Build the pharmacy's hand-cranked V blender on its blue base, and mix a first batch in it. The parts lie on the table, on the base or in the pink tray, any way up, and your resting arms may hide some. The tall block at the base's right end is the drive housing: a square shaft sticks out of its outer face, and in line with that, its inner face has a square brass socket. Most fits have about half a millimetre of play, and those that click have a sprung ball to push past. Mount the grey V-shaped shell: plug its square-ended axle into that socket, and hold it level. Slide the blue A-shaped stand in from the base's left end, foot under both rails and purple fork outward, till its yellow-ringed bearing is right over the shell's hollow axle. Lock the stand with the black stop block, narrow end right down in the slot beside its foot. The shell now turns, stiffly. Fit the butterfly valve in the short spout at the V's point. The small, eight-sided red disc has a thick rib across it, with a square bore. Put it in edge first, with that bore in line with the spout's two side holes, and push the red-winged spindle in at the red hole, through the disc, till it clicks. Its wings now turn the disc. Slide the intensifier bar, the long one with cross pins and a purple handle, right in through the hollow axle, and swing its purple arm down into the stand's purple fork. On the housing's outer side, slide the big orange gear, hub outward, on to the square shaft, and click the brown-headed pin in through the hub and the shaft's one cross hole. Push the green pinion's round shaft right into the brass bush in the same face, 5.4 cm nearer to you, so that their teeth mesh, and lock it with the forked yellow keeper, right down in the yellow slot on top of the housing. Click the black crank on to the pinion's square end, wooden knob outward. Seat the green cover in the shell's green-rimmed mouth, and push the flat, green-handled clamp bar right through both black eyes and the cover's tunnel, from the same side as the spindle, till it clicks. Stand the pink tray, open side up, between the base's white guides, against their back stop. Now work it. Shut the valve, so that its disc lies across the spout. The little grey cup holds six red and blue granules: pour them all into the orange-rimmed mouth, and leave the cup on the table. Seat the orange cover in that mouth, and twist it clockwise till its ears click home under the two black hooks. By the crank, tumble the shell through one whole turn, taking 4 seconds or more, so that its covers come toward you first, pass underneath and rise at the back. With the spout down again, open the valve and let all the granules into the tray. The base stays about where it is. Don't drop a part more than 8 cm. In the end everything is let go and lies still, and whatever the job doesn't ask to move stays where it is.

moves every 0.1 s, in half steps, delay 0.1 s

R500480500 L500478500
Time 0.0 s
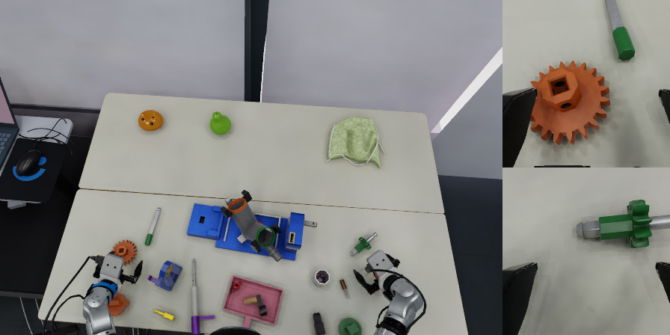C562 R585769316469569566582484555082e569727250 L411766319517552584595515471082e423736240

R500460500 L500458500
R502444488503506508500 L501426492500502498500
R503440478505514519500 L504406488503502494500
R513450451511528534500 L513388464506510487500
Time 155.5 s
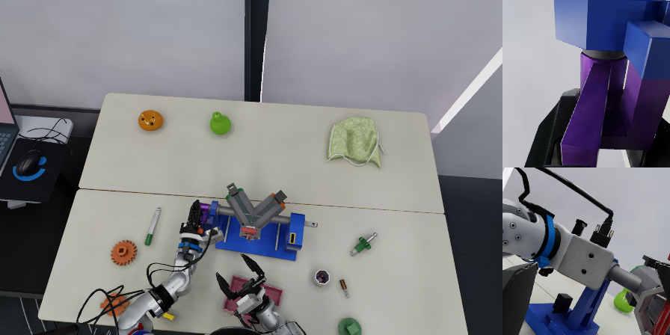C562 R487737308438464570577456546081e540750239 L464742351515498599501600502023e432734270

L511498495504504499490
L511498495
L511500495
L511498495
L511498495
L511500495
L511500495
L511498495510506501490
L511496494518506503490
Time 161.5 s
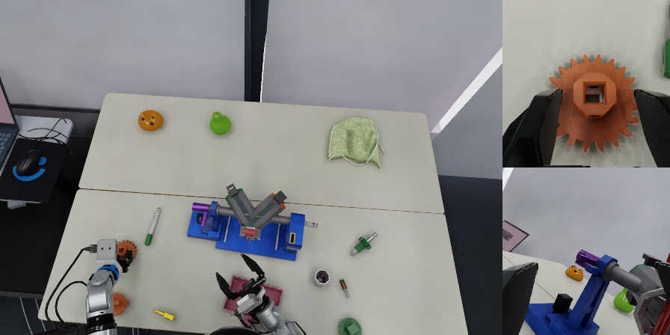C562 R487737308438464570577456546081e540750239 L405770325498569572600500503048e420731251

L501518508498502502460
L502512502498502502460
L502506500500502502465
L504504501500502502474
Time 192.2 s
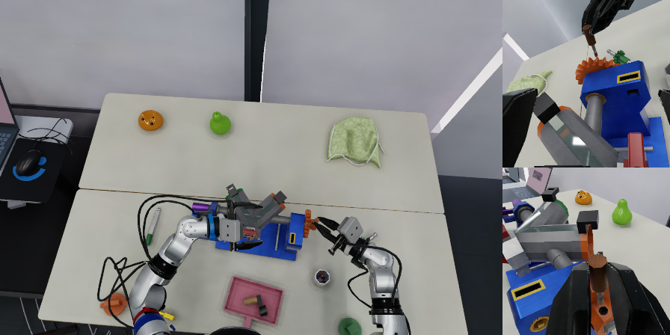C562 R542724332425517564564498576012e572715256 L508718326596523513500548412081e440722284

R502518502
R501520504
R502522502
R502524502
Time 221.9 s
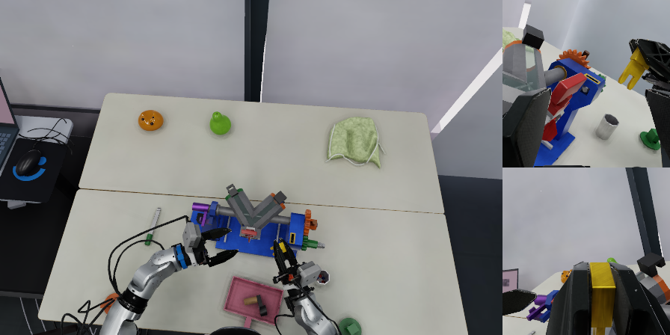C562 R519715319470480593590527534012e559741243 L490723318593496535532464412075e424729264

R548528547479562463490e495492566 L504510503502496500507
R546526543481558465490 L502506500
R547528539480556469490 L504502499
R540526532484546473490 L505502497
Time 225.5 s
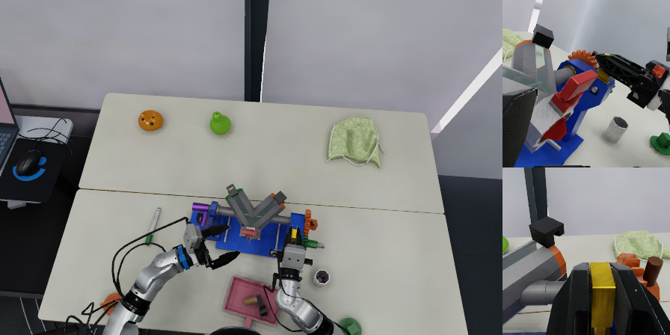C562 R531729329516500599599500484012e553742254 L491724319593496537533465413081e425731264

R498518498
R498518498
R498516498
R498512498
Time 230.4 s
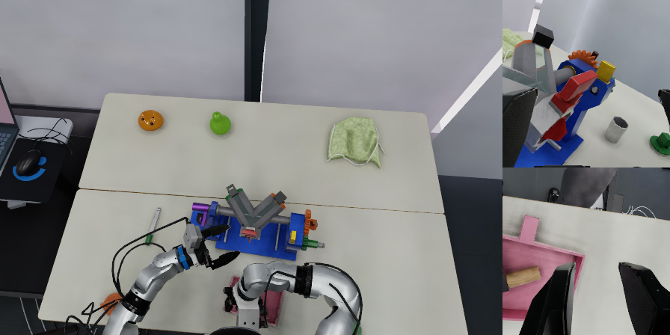C562 R493752281480595475403477490030e548704284 L491724319593496537533465413081e425731264

R579554542524480457500e493480503
R561548537521484467500e491482505
R550548531516488472500
R531544523510492483500
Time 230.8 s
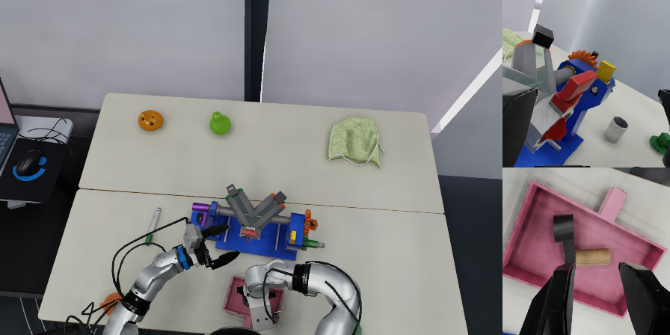C562 R504761285500599484402497481030e548704284 L491724319593496537533465413081e425731264

R518538517508494489500
R508520513507496495500
R502506512e493490503
R499496510e496486501
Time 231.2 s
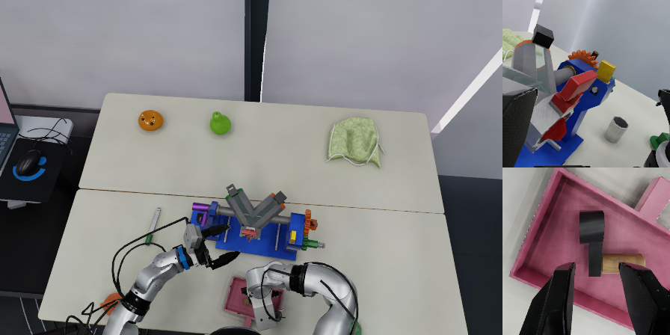C562 R506766286505599486402502479030e547706285 L491724319593496537533465413081e425731264

R499494508
R497494508
R497492508
R497492508
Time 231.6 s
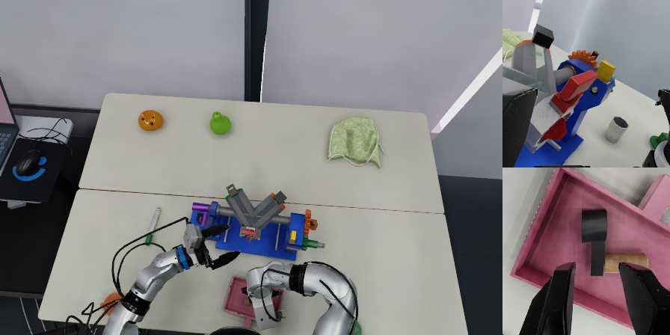C562 R506766287506599487402503479030e547705285 L491724319593496537533465413081e425731264

R497494504
R498498502
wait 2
R498518498500500502500
R499538496
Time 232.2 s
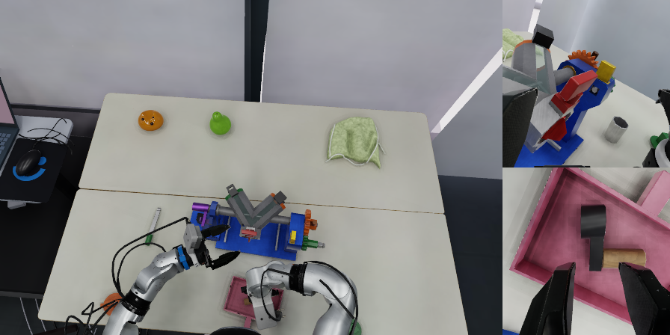C562 R506766287504599487402502478030e546705285 L491724319593496537533465413081e425731264

R501548494
R505546497
R505534497
R505528497500500500500
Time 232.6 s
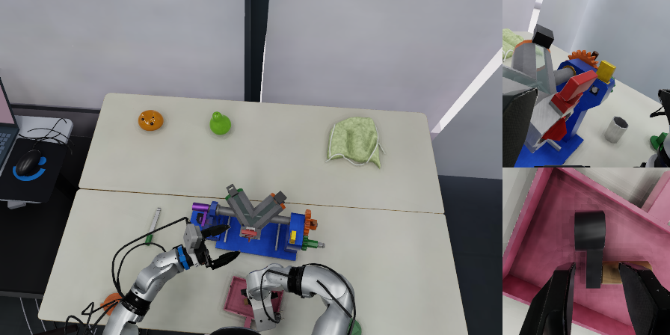C562 R505773287503599487402501479030e546709285 L491724319593496537533465413081e425731264

R502518498498500500470
R502510498498500498470
R503506496500498498482
R503504496500500498491
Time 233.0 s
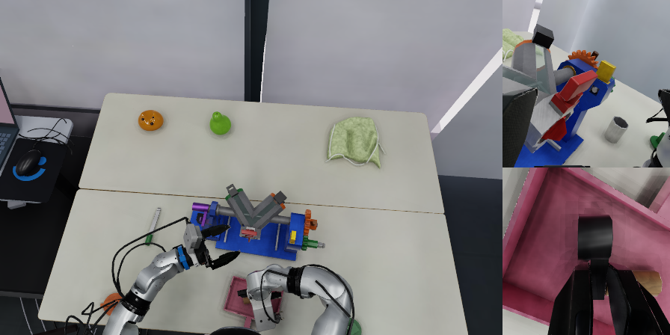C562 R505775287503599487402501479011e545710284 L491724319593496537533465413081e425731264

R503504496500498498490
R503504496498498498491
R503504496
R503504496
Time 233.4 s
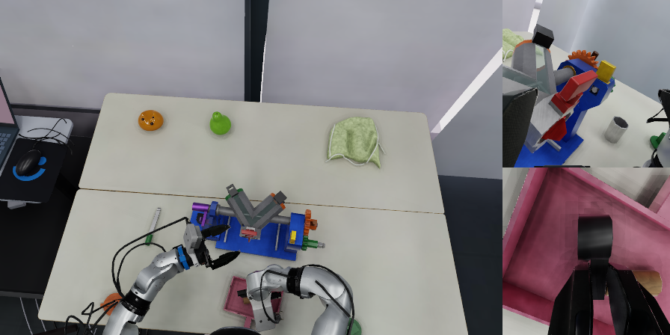C562 R505775287504599488402501479011e545710285 L491724319593496537533465413081e425731264

R503504496
R503504496
R503504496
R503504496
R503504496
R503504496
R502480498
R502454500
R500418498496492501491
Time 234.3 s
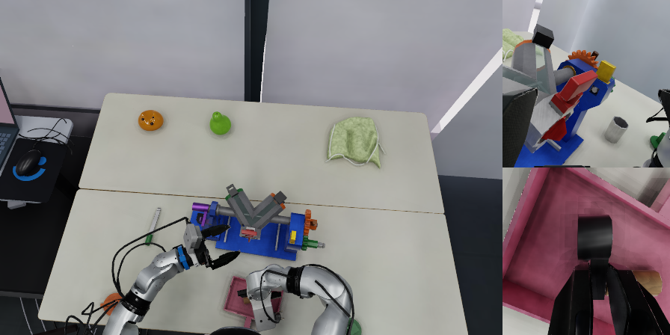C562 R506772287505599488402502479011e546707285 L491724319593496537533465413081e425731264

R497398493491486505491
R472382484481492519491
R447372476473500534491
R420366478467514548491
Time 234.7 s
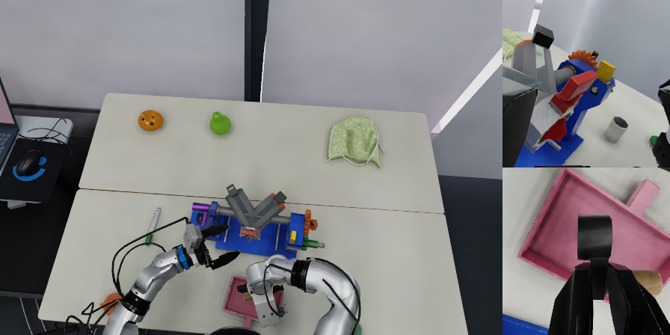C562 R503754286498598481404493474011e547698284 L491724319593496537533465413081e425731264

R409364485466526556491e499452492
R406362496463536561491e501460492
R408358507463542563491
R418354524460548567491
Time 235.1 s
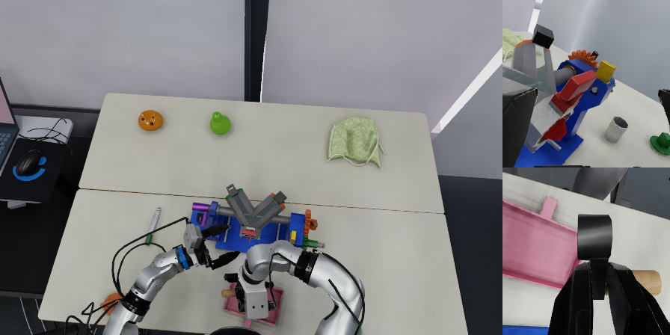C562 R489731285464587466408460496011e547691283 L491724319593496537533465413081e425731264

R428348540462554567491
R447346559462560567491
R459346571462562565491
R483350588464568568491
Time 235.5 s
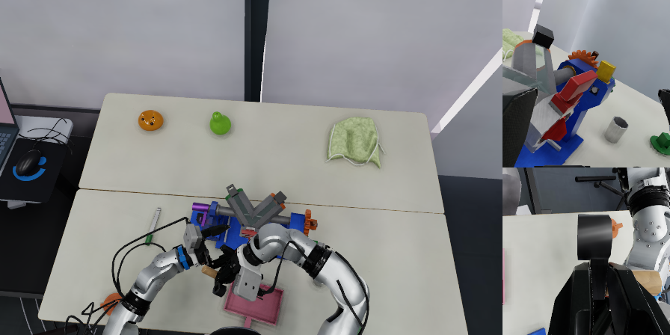C562 R479708294425559469434434536011e550689281 L491724319593496537533465413081e425731264

R502358601464570566491
R530374611464574566491
R548392618465576564491
R574414620465578562491
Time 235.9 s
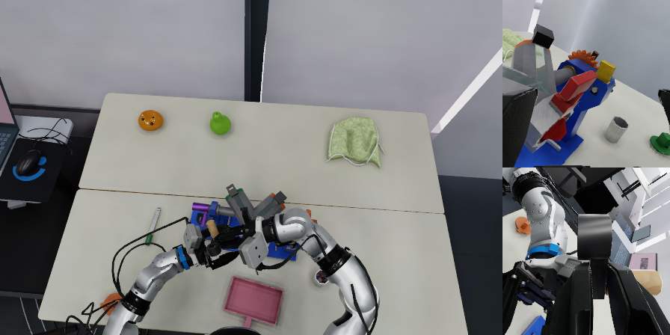C562 R483688314403524500483430570011e555690278 L491724319593496537533465413081e425731264

R586432618467578558491e538522475
R606460608468578554491e543528468
R613474597470578550491
R624494579473576545491
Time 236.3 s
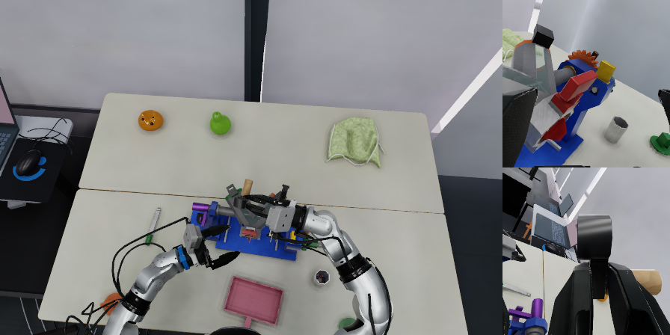C562 R501684335411500545539450577011e563694272 L491724319593496537533465413081e425731264

R628512567472574542491
R629536545472572538491
R627548532473570534491
R622560510476568529491
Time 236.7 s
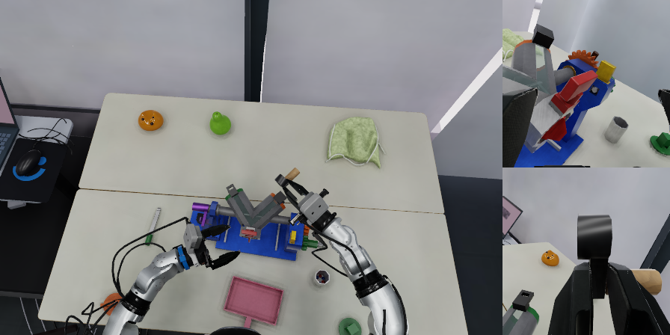C562 R526693345442497581579475556011e569696264 L491724319593496537533465413081e425731264

R616568497476564527491
R608578477476562523491
R600584468475558521491
R586590452475554517491
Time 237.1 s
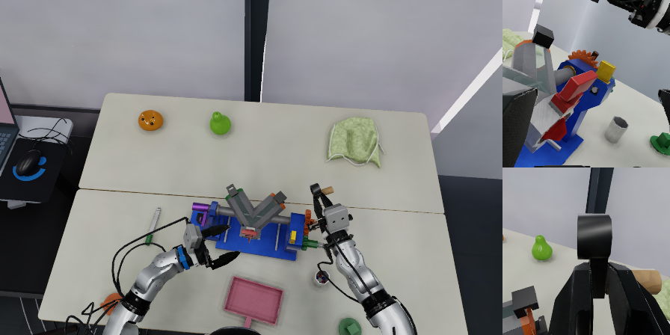C562 R546710341477508597597493523011e573698255 L491724319593496537533465413081e425731264

R575596444476550515491e510510459
R556594435478542511491e509512465
R539580437485536508491
R520558444492526503491
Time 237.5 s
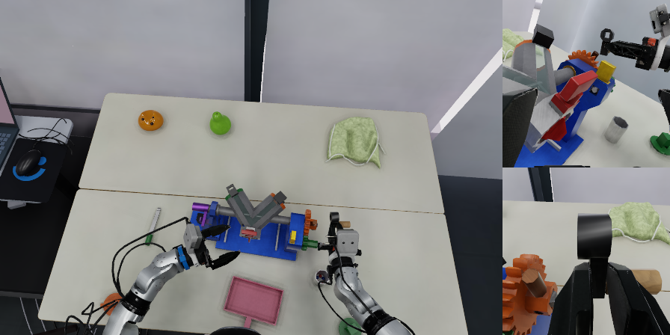C562 R558731329504526596600502495011e575700249 L491724319593496537533465413081e425731264

R510564445492520501491
R497560451492512501491
R490552458494508499491
R486538470496504499491
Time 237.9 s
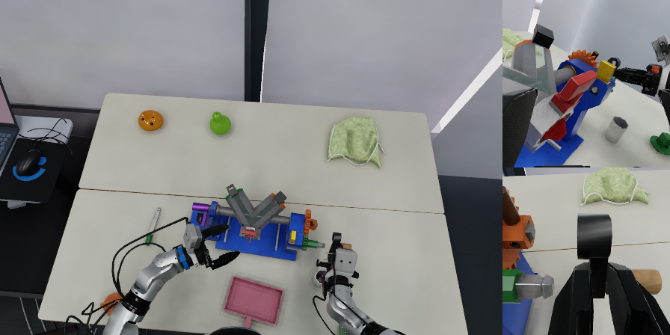C562 R559744319514534593599502484011e576704247 L491724319593496537533465413081e425731264

R485532476
R492514485
R495502493
R500494498
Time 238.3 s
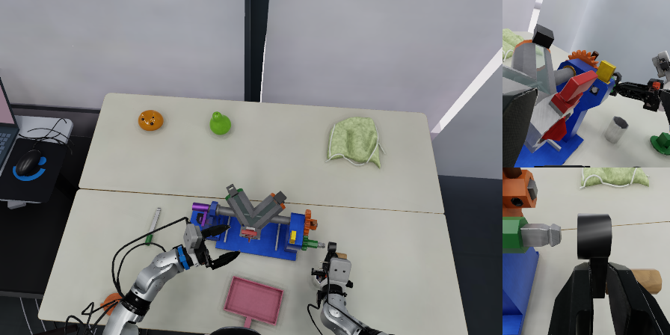C562 R557748317514535593599502484011e576707247 L491724319593496537533465413081e425731264

R500496498
R500496500
R500496500
hold
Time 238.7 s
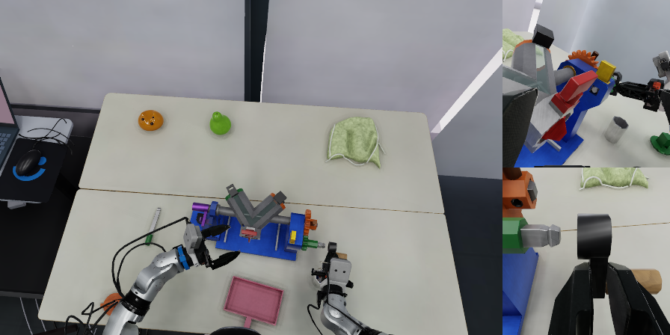C562 R557748317514534593599502484011e576707247 L491724319593496537533465413081e425731264

hold
hold
hold
R498498498494500501491
R496498497489500505491
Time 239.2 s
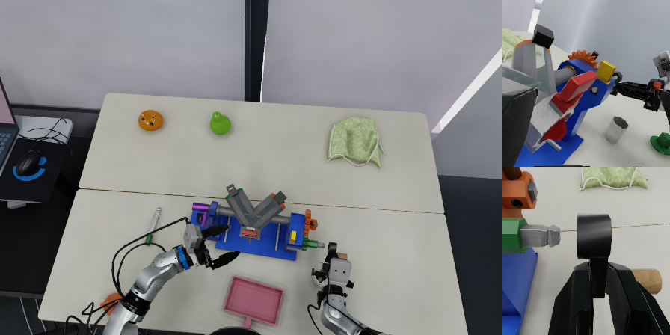C562 R557747317514535593599501484011e576706247 L491724319593496537533465413081e425731264

R494500499489500505491
R492504501493500503491
R490504501
R488502502
